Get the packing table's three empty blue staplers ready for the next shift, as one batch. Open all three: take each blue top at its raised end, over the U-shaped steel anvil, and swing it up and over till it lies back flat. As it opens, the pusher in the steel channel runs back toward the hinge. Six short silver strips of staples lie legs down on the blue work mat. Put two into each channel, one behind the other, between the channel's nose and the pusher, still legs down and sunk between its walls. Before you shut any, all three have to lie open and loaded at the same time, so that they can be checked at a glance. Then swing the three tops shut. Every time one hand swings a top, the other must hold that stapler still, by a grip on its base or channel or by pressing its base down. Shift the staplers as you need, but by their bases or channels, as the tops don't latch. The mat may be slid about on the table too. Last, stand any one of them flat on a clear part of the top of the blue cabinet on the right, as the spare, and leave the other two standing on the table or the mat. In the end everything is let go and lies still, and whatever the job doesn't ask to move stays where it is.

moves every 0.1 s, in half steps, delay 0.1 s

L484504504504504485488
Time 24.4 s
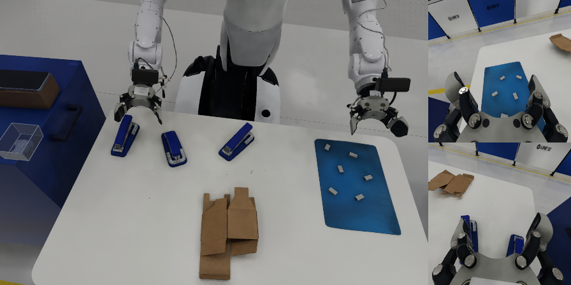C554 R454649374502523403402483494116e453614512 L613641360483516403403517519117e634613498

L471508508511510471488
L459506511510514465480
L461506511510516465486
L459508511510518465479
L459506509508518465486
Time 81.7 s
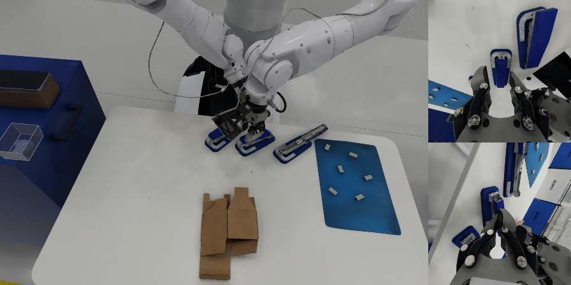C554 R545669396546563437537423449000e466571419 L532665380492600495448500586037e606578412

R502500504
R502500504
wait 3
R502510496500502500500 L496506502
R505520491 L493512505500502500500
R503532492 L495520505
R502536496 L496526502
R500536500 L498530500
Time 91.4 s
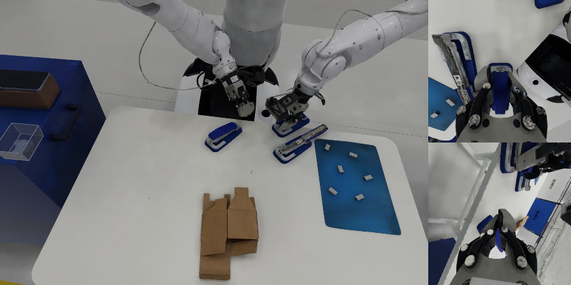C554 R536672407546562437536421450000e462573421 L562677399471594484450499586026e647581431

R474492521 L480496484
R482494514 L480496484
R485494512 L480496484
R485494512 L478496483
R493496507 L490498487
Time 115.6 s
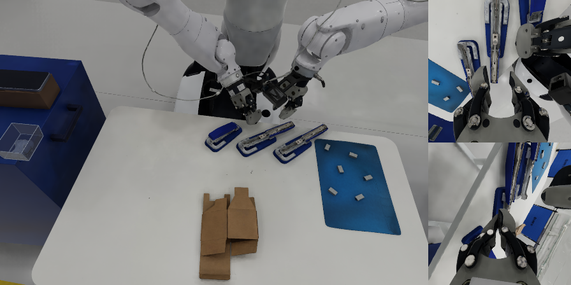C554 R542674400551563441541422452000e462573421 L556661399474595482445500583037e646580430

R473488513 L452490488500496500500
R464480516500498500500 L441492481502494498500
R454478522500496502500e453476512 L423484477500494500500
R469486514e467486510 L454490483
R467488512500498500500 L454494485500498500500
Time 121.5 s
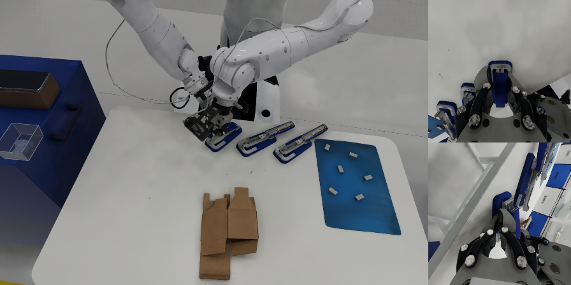C554 R518681401559561447545421459000e447571427 L505675383481596482433501574026e589592421

R493516509
R493516509
R493516509
R493516509
R493516509
R493516509
R493516509 L500494502
R493516509 L502488502
R493516509 L505478505
R493516509 L505470507
R493516509 L509464511500500502500
R493516509 L512462513
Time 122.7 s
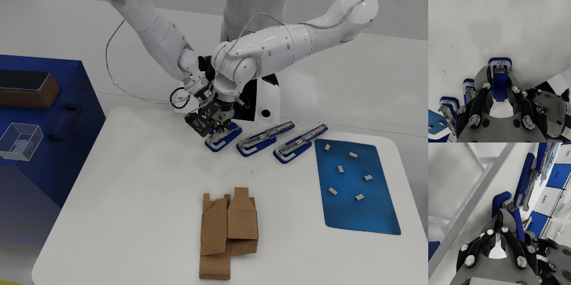C554 R519681401559561447545421459000e447571427 L507671384481596481433501574026e591591420

R491516509503498506500 L514462514
R491516509503498506500 L516462516
R491516509 L518466520498500502500
R491516509 L520468520
R491516509 L523470523
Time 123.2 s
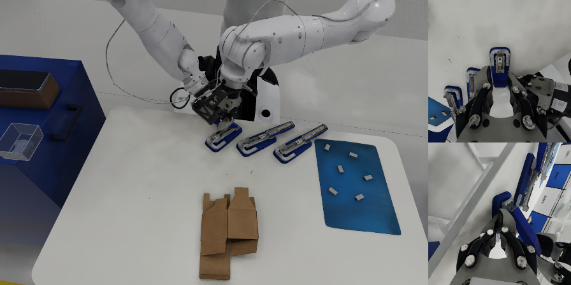C554 R519681400559561447545421459000e447571427 L511662388480596481432500573026e599589417

R491516509 L523474523
R491516509 L525478525498502502500
R491516509 L527480527
R491516509 L530486529
R491516509 L532490528
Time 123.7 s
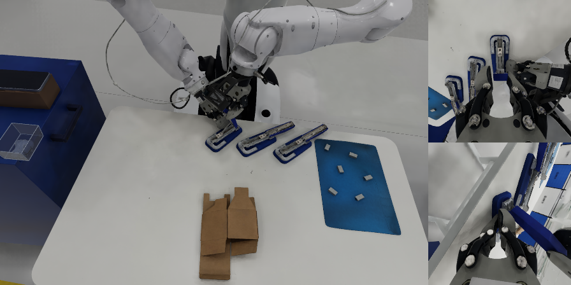C554 R519681400559561447545421459000e447571427 L516657393478596480432500574026e607587417

R491516509 L532494530
R491516509 L534498530498500500500
R491516509 L534504530
R491516509 L534508530
R491516509 L534514530
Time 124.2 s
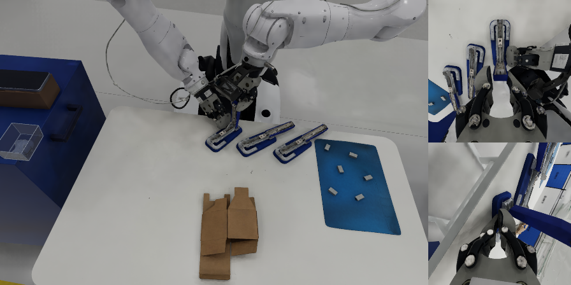C554 R519681400559561447545421459000e447571427 L524655400477595478432501574026e616587418

R491516509 L536518530500502500500
R491516509 L536524530
R491516509 L536530530
R491516509 L534534528502498500500
R491516509 L534540528e530528533
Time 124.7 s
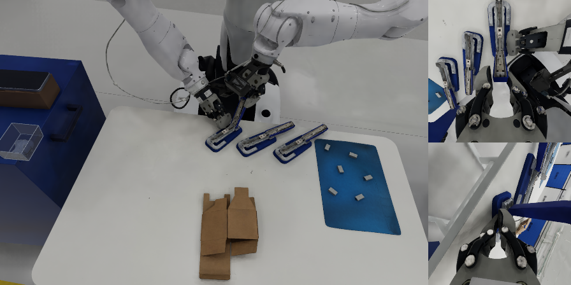C554 R519681400559561447545421459000e447571427 L531658407476594478433500574026e624589422

R491516509 L529542525e526530533
R491516509 L524540519500500500500
R491516509 L520538514
R491516509 L518540512
R491516509 L513542509
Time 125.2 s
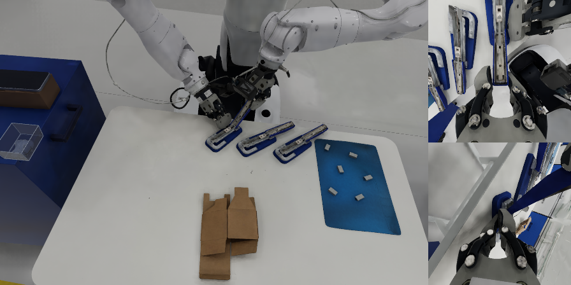C554 R519681400559561447545421459000e447571427 L537667412476595478433500574026e630594428

R491516509 L511542505496500500500e510528531
R491516509 L504526500e507524525
R491516509 L502522498
R491516509 L502522496
R491516509 L500524496
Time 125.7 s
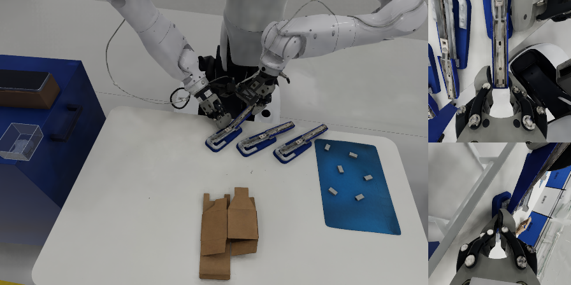C554 R519681400559561447545421459000e447571427 L540675414476594478433500574026e631598433

R491516509 L500514496
R491516509 L497510494e502512514
R491516509 L497512494e502514516
R489516509 L497514494498500502500
R489516509 L495514495
